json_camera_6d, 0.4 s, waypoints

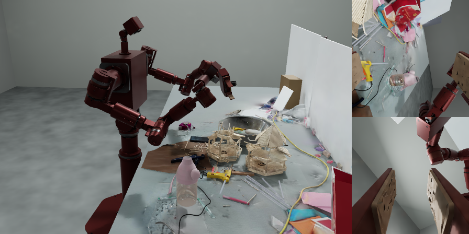R 182 -230 1655, 31 -37 88, -58 66 48, 25. L 301 -137 1807, 21 58 -79, -21 -76 -62, 74. Base. Head 1 55. Camera 868, 0 -94 -34
{"right": {"position": [0.182, -0.230, 1.655], "rotation": [0.753, 0.658, 0.004, -0.577, 0.658, 0.483], "gripper": 0.025}, "left": {"position": [0.301, -0.137, 1.807], "rotation": [0.955, -0.295, 0.032, -0.213, -0.758, -0.616], "gripper": 0.074}, "base": [0.000, 0.000, 0.000], "head": [0.016, 0.960]}

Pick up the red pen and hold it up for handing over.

{"right": {"position": [0.182, -0.230, 1.655], "rotation": [0.753, 0.658, 0.005, -0.578, 0.658, 0.482], "gripper": 0.024}, "left": {"position": [0.271, -0.167, 1.735], "rotation": [0.982, -0.150, 0.111, -0.098, -0.920, -0.378], "gripper": 0.074}, "base": [0.000, 0.000, 0.000], "head": [0.016, 0.960]}
